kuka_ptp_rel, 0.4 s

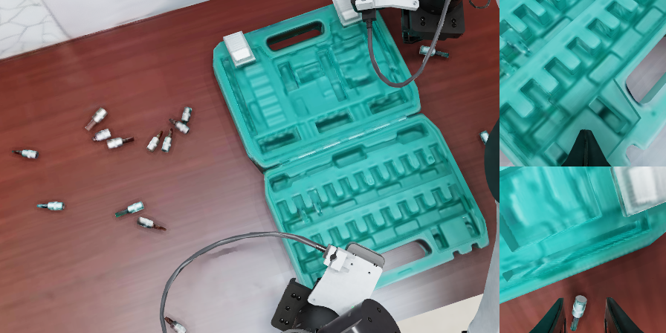R joints -14 133 117 -72 -6 -86, 450 -319 67, 6 9 -99, 95 -30 3, 28. L joints -73 95 42 -1 -19 -24, 164 -113 41, 48 -44 -76, -68 -74 0, 0. Camera 142 -6 769, 26 -7 -96, -29 -96 -1

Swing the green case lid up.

R: PTP_REL {A1 4.06, A2 2.43, A3 3.27, A4 1.01, A5 -3.32, A6 -2.87}
R: GRIP(30.6)
L: PTP_REL {A1 -0.07, A2 -0.02, A3 -0.02, A4 -0.02, A5 -0.04, A6 -0.06}
